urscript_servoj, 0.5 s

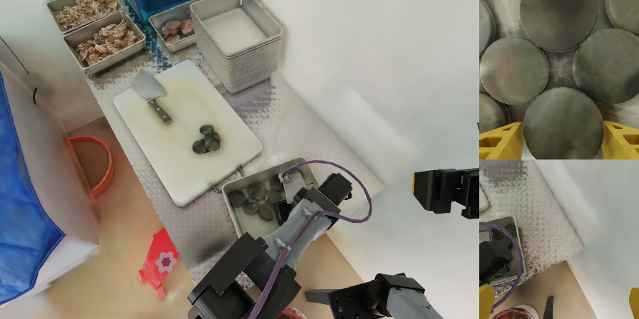R joints -21 58 98 -90 -5 -11, 176 -279 357, 63 -14 -76, -15 -99 5, 93. L joints -58 118 81 -42 -20 -59, 264 -96 16, 37 4 -93, 5 -100 -2, 50. Camera 93 85 750, 43 -10 -90, -22 -97 0
servoj([-0.3607, 1.0152, 1.7061, -1.5650, -0.0925, -0.1919]) # right
rq_move(0) # right
servoj([-1.0204, 2.0673, 1.4056, -0.7345, -0.3425, -1.0328]) # left
rq_move(119) # left

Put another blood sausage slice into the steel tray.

servoj([-1.0180, 2.0520, 1.4033, -0.7303, -0.3333, -1.0230]) # left
rq_move(78) # left
